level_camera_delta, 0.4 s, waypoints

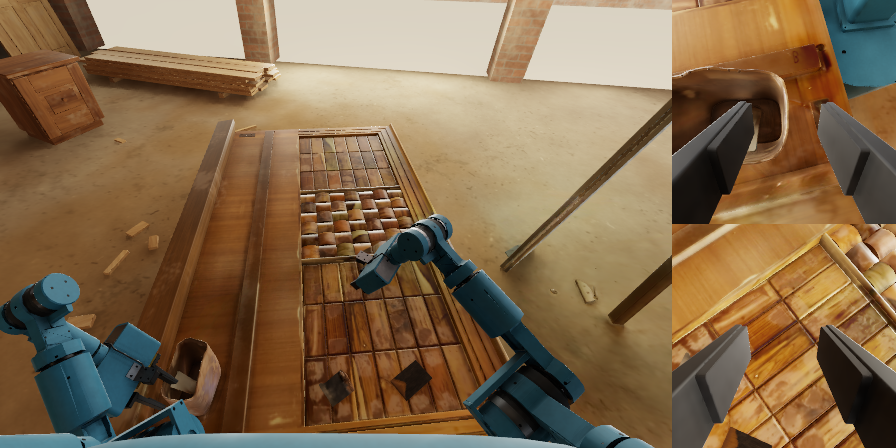R 70 680 527, -43 86 27, 52 0 85, 43. L -356 714 254, 50 86 -8, -14 -1 -99, 43. Base. Camera 891, 0 68 74, 100 -1 0

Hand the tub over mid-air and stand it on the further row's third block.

R500500500500500500498 L513546500500501500499 B500500500
